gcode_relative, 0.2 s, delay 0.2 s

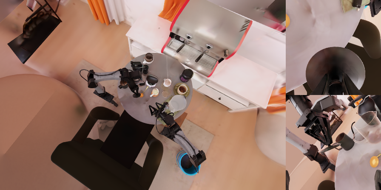R 119 -104 249, 33 93 -14, 63 -33 -70, 97. L 147 80 208, -28 -54 -79, -40 -69 61, 16. Camera -78 -115 1263, 22 13 -97, 51 -86 0

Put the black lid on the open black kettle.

T1 G91 G1 X0.0 Y0.1 Z0.5 A0.0 B0.0 C0.0 S97.7
T2 G91 G1 X-0.5 Y21.7 Z-6.5 A3.3 B-4.1 C0.4 S11.1
